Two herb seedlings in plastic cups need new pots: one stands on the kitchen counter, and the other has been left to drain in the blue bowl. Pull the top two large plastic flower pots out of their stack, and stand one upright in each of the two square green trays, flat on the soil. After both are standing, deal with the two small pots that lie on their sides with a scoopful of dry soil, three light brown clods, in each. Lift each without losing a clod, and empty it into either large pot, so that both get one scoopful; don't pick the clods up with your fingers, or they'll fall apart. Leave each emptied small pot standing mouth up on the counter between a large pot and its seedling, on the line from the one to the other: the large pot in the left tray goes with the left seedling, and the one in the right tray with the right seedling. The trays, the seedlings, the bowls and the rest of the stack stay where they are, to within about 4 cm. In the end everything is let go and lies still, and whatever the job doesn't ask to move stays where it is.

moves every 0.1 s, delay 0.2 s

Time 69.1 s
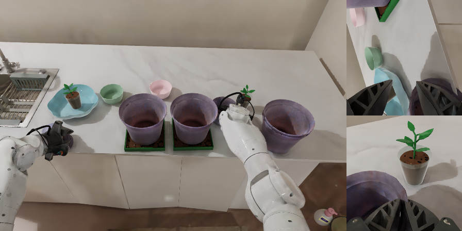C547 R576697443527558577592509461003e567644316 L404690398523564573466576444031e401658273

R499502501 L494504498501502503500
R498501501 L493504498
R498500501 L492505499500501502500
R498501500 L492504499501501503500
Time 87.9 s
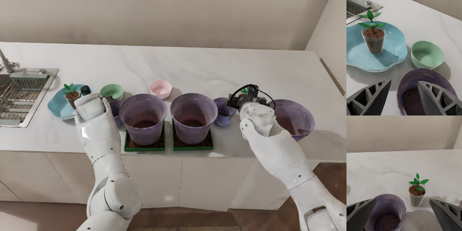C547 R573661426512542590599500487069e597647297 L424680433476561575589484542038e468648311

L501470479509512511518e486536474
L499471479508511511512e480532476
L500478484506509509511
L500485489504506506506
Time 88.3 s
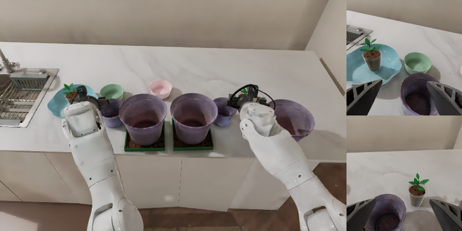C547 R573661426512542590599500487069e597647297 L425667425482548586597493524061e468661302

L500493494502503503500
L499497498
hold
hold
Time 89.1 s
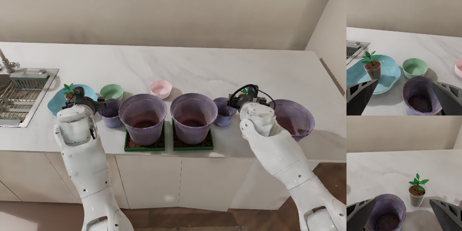C547 R573661426512542590599500487069e597647297 L425661421486542589599499516069e463666297

hold
hold
hold
hold
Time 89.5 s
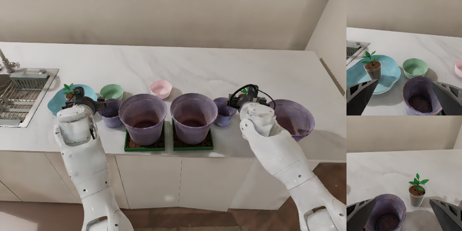C547 R573661426512542590599500487069e597647297 L425661421486542589599500516069e463666297

hold
hold
hold
hold
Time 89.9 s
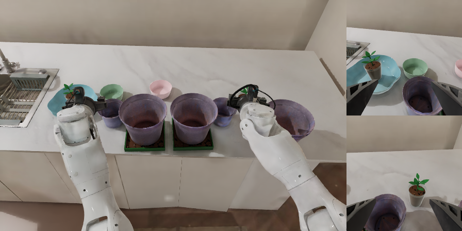C547 R573661426512542590599500487069e597647297 L425661421486542589599500516069e463666297

done
